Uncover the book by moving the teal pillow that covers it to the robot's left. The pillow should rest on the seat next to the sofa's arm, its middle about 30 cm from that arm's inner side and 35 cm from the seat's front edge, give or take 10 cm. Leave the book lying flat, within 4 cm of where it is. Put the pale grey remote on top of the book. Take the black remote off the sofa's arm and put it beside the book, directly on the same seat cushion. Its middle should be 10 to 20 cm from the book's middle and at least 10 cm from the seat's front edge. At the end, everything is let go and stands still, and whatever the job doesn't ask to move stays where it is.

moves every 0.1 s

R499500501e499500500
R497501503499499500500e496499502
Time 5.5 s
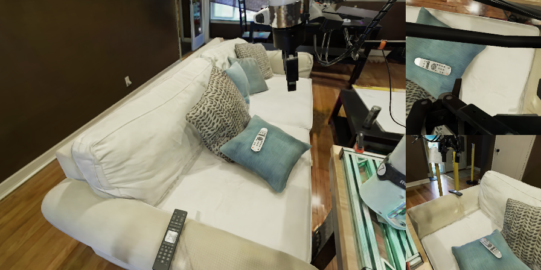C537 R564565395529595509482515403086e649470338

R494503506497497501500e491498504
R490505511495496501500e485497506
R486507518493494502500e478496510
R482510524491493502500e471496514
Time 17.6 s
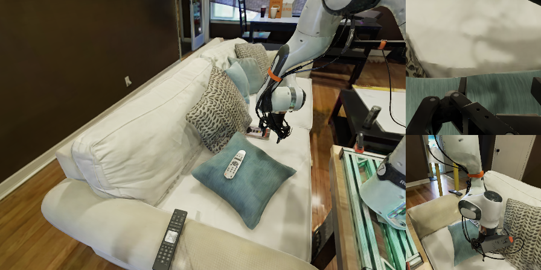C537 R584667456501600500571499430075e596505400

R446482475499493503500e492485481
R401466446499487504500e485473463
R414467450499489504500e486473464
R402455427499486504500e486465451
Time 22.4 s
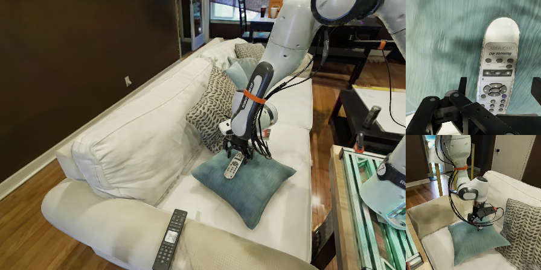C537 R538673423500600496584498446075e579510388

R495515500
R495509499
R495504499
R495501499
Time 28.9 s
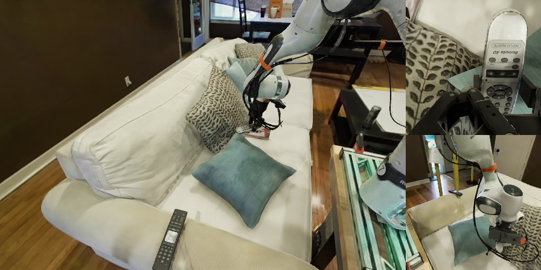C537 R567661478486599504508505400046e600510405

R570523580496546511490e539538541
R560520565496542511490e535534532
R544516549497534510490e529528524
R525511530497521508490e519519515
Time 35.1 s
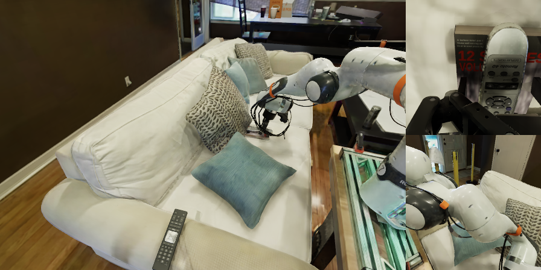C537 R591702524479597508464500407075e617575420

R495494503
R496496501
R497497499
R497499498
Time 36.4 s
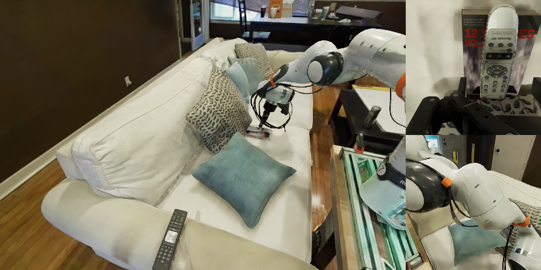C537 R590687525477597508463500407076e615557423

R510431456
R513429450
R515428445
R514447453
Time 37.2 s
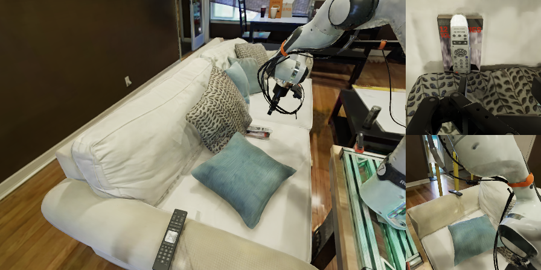C537 R593655507477597506464497407076e615516415

R516446455
R514461465503500499500
R512476476503500499500
R510489485503500499500
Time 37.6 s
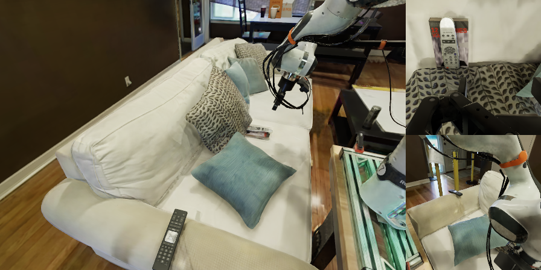C537 R595644499477597505464497407076e617504409

R509496492503500499500
R508499496504500499500
R507498498504500499500
R506497498503500499500
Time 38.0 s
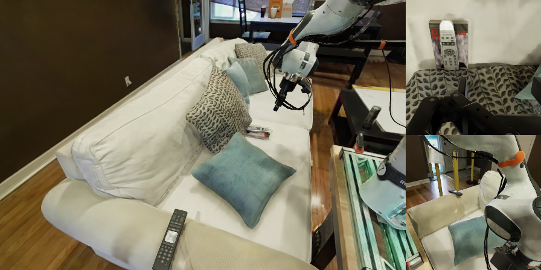C537 R596644497477597507464498407076e617502408

R504496499
R503496500
R501497501
hold
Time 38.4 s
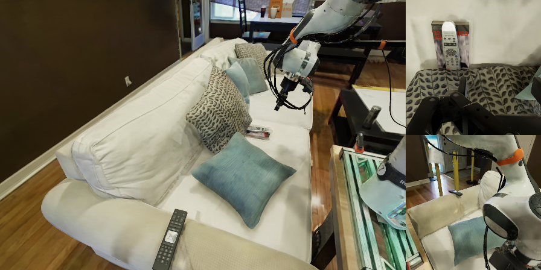C537 R597643497478597508464500407076e617501407

hold
R500502500
R500502500
R500502501
R500502501
R500502501
R500502501
R500502501
R500502501
R500502501
R500502501
R500502501
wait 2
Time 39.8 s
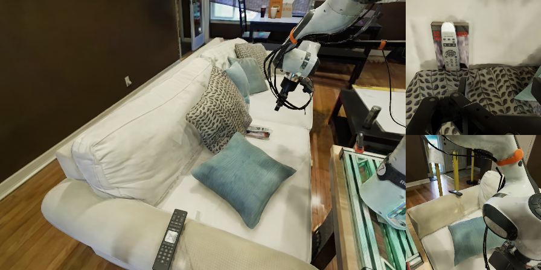C537 R597643496478597508464500407076e616501407

R499500502
R499500502
R499499502
R493499501500499500500e498501500
R477499497500495500500e492501498
R451500489499489499500e482501495
R421500477499482499500e471502491
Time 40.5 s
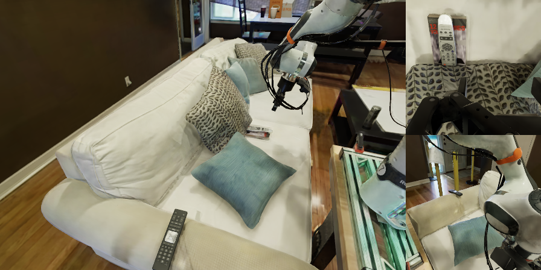C537 R590643495478597507469500405076e613501406

R392500462498475498500e460502486
R372500446498469496500e452503479
R406500457498477496500e465502484
R401500444498475496500e462502479
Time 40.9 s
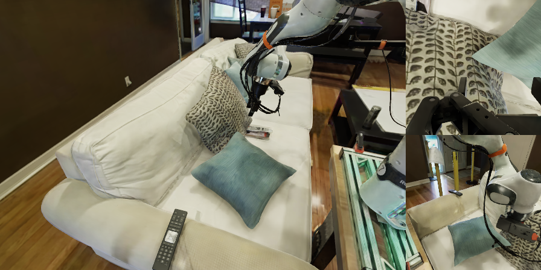C537 R555643481478598501497501400076e600502399

R394500427498471495500e459503473
R376499401499464494500e452503463
R405499421499473495500e463502471
R403499404500470494500e462503463
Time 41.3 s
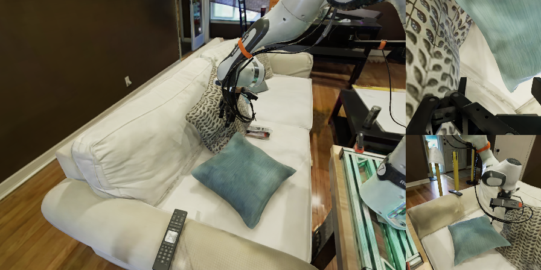C537 R520642455482598495530500405076e587502389

R408499388501466493500e462503457
R435499416501475494500e474503469
R430498394502472494500e471503459
R433498376503468493500e472503452
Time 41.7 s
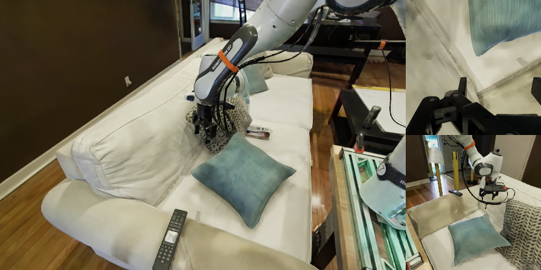C537 R495642422489599492559500419076e577503377

R453499405503475494500e480502464
R453498387504473494500e479503456
R460498378505471494500e482503451
R465497364506468494500e483503445
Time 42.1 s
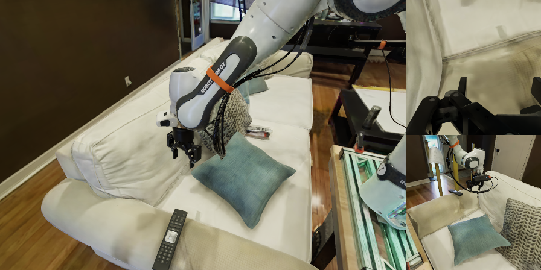C537 R481641390494600492579500438076e571503364

R477498400505477496500e489502459
R485498404505478496500e492502460
R492498415506479496500e495502465
R496497418506480497500e497502466
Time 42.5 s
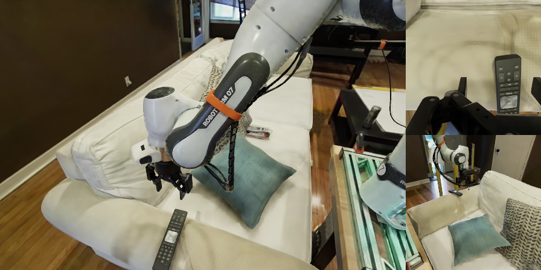C537 R473641351498600496594500465076e568504348

R498497426505483497500e498502470
R501498448504489498500e499501478
R502499476504495498500e499501490
R501499497503499498500
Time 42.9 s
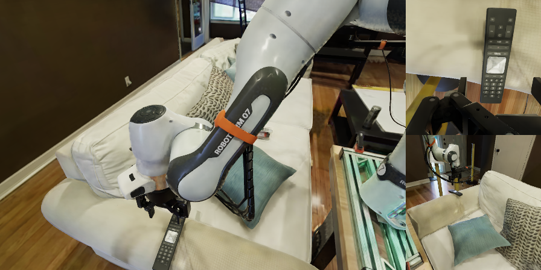C537 R473640333499600498598501478076e568504341

R501499507503500498500
R501499507502501498500
R501499506
R502499504
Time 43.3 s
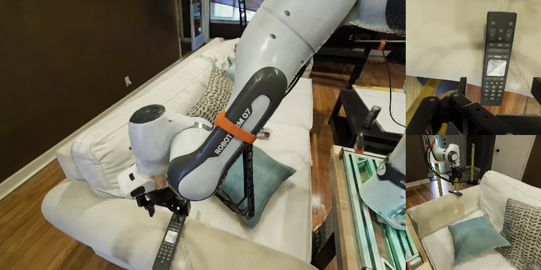C537 R473640334499600500598501478076e568504341

R501499502
hold
hold
hold
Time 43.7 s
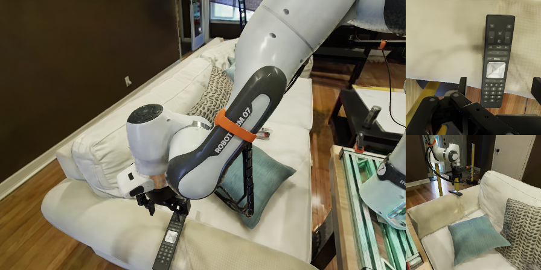C537 R473640335500600500597500477076e568504341

hold
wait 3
R501508498501500500500
R502515496502501500500
R503527492504502500500
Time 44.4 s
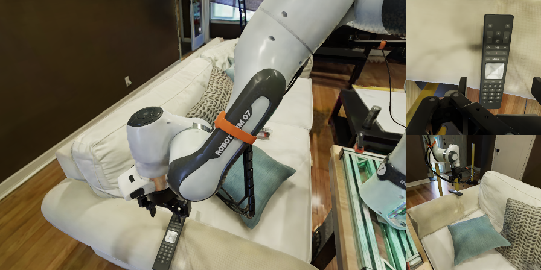C537 R474642334502600501597499476076e567505341

R502536488505502500500
R500539488506502501500
R497538491506502502500
R495533496505501503500
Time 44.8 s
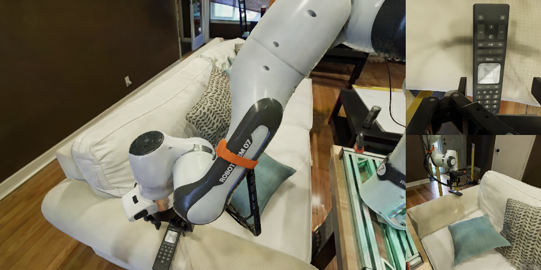C537 R477651330504600504597497474076e564510338

R493527500504500503500
R492523503503500503500
R492521505502500503500
R492520505502500503500
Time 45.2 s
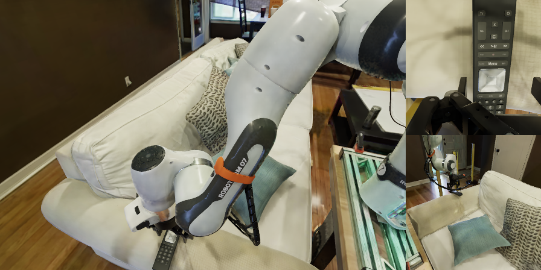C537 R477660330504600506596497474076e561516337

R493520505502500504500
R493514504502499504500
R494509503502499503500
R494503503502499503500
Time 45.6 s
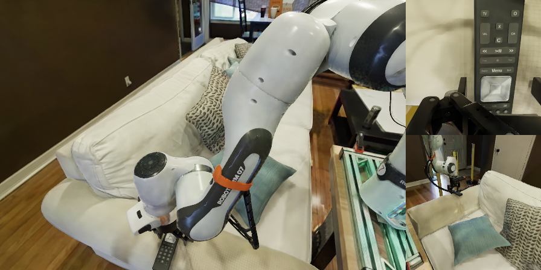C537 R477664330504600506596498473076e560519336

R494500503502499503500
R494499503502499503500
R495499503502499503500
R497500502502499502460
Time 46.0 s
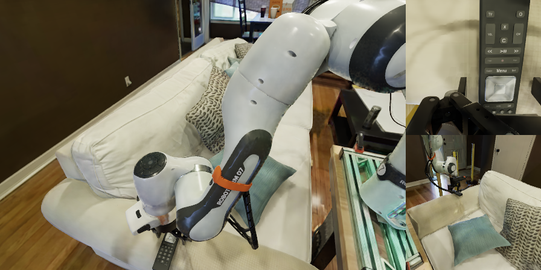C537 R475664330503600506596499474076e560519336

R499501501501500501460
R500501500500500501460
R501501500500500501460
R501500500500501500460
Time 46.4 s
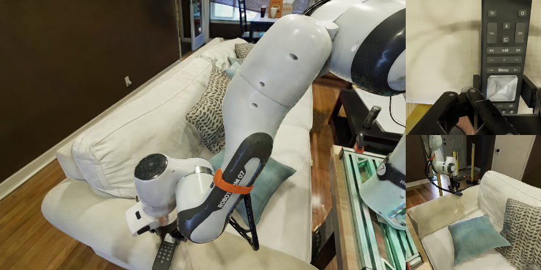C537 R475664330501600508597501475047e560520335

R502500500500501500460
R502500500500501500460
R502500500499500500460
R502500500
R502500500
R502500500
R503500500
R503486501
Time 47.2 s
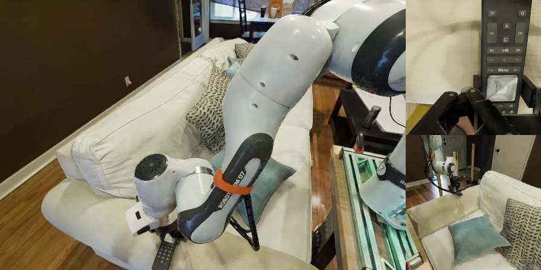C537 R474664330501600508597501474047e560519335

R503473502
R504455504
R505439505
R507433505
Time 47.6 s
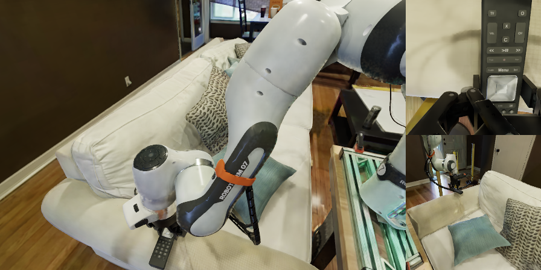C537 R473656332499600508596503474047e562515335

R511433506
R513450504499499497490
R513468503499499496490
R512483502499498496490
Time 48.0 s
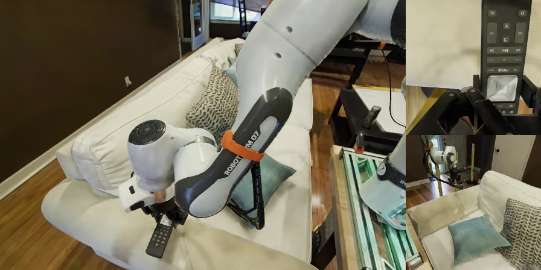C537 R474644333499600508596503473047e567506336

R510491501499498497490
R507493501499498497490
R505491500499498498490
R503490500
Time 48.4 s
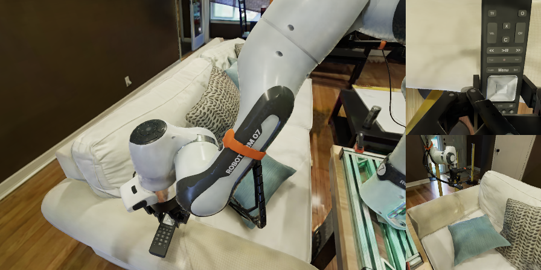C537 R476644333500600508596502473047e567505336

R502491499
R502494498
R502498497
R502501497
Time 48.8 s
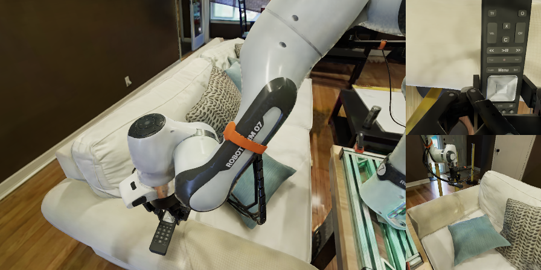C537 R476641333501600507597501474047e568504337

R501502498
R500502499
R498501500
R498501500
R498501500
R498501500
R498501500
R498501500
R498501500
R498501500
R498501500
R498501500
R498501500
R498501500
R503501506500502500490
R507502513500504500490
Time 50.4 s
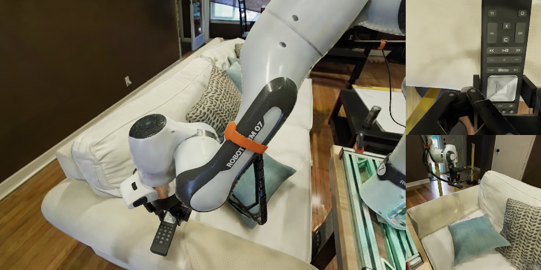C537 R477642333501600507596500474047e568503337

R516504525500508501490
R525504534500511501490
R530503538501512501490
R534500539501513500490
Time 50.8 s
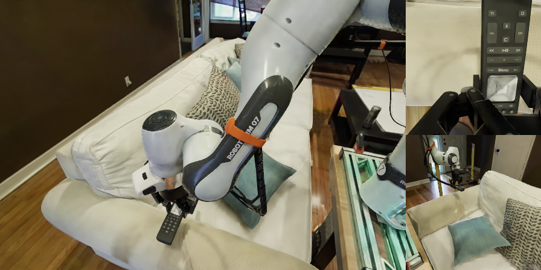C537 R481645343502600506594501465047e569502341

R536497539501514500490
R535496536500514501490
R535496537501514501490
R536496537501514501490
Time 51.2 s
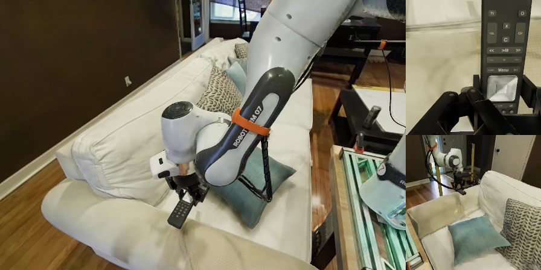C537 R489646354502600506589501454047e571499344

R535496536501513501490
R536496536500513501490
R536497537500514501490
R535496536500514501490
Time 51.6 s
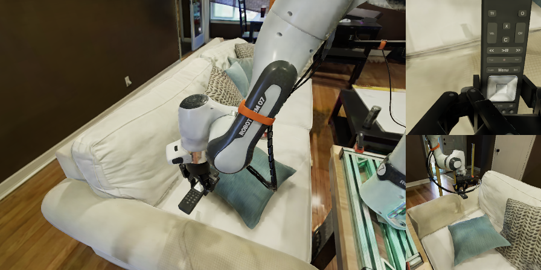C537 R497647364502600505583501444047e573497348

R534496536501514501490
R534496536501514501490
R533496534501513501490
R533497535500513501490
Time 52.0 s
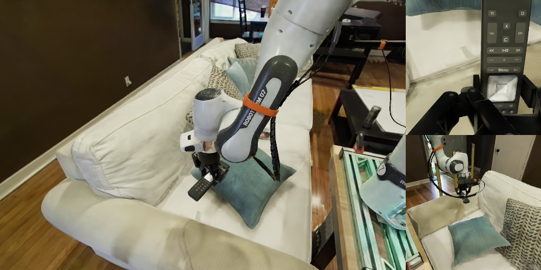C537 R506648377503600505574501433047e575495353

R533497536500514501490
R532496535500513501490
R532496536500513501490
R532496536500513501490
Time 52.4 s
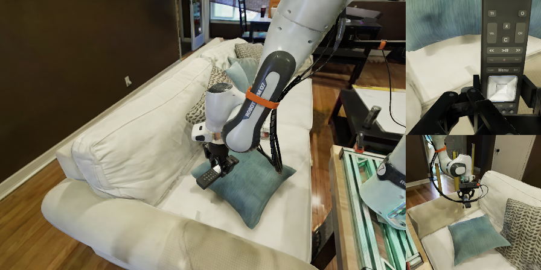C537 R515650388503600504564501423047e577494358

R531496535501512501490
R532497536501512501490
R532497536500511501490
R531497535500511501490
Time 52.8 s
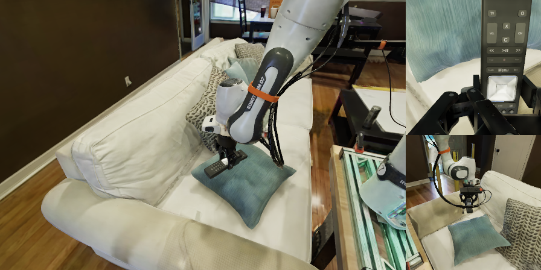C537 R523651400503600503553501415047e579494363

R531496536500511501490
R531496537500511501490
R530497535500511501490
R530497536500511501490
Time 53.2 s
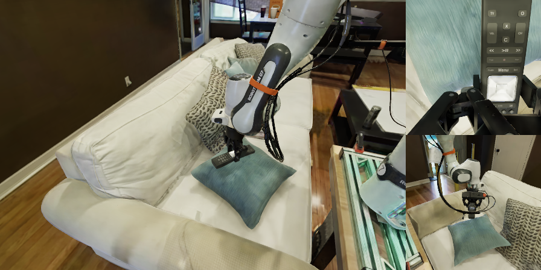C537 R532652411503600502542501409047e581494368

R531498536500511501490
R529499535501510500490
R530500536501510500490
R529501537501511500490
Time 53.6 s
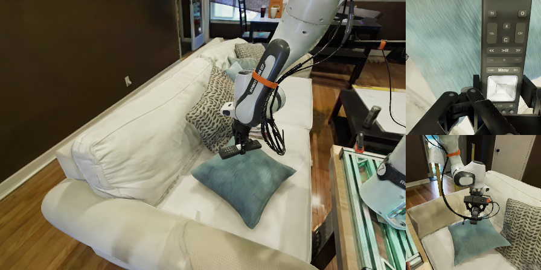C537 R540652422502600502530501405047e584494374

R528502536500511501490
R529504538500511500490
R528505540500511500490
R525506539501510500490
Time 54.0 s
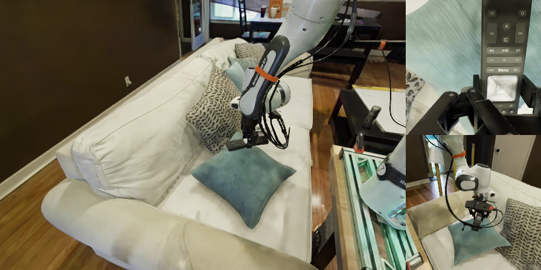C537 R550652433502600501518501402047e587494379

R525506540501510500490
R525507541500511500490
R524507541500511500490
R525507542500511500490
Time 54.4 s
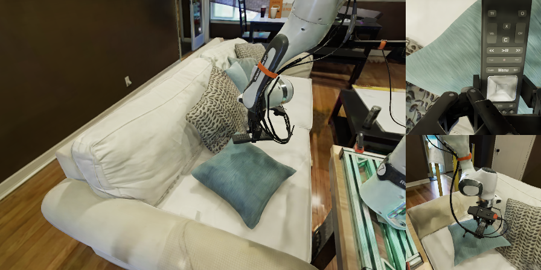C537 R558653444501600502505502400047e590496385

R526507542499511500490
R525507540499510500490
R525507540498511499490
R526508540498511499490
